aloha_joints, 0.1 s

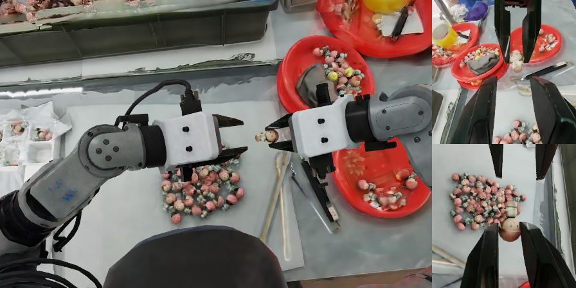R joints -32 -73 -7 -29 35 29 73, 242 -110 201, 19 74 -64, 95 2 30, 16. L joints -72 48 -31 -29 -54 50 -35, 243 -57 218, 7 -92 -40, -97 3 -26, 28. Camera 98 -4 675, 29 -5 -95, -17 -99 0
[-1.259, 0.840, -0.542, -0.504, -0.947, 0.872, -0.608, 0.34, -0.564, -1.271, -0.129, -0.510, 0.612, 0.499, 1.282, 0.20]

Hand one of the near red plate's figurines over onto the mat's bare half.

[-1.262, 0.809, -0.567, -0.505, -0.940, 0.883, -0.577, 0.32, -0.579, -1.266, -0.126, -0.502, 0.623, 0.506, 1.281, 0.00]
